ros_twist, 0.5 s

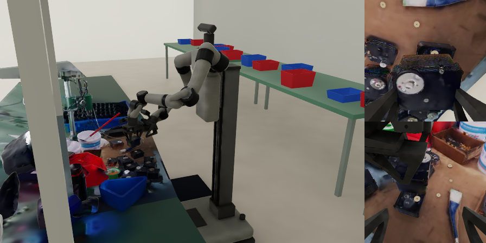R 446 12 105, 74 52 -43, 58 -82 0, 89. L 501 83 106, -1 1 -100, -91 -41 1, 57. Base. Camera 816 1724 814, -32 -88 -34, -94 34 0

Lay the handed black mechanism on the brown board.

right_twist: {linear: {x: 0.011, y: 0.021, z: -0.006}, angular: {x: 0.03, y: 0.00, z: -0.02}}
right_gripper: {position: 0.089}
left_twist: {linear: {x: -0.001, y: -0.021, z: 0.007}, angular: {x: 0.00, y: 0.00, z: 0.28}}
left_gripper: {position: 0.016}
cmd_vel: {linear: {x: 0.000, y: 0.000}, angular: {z: 0.000}}
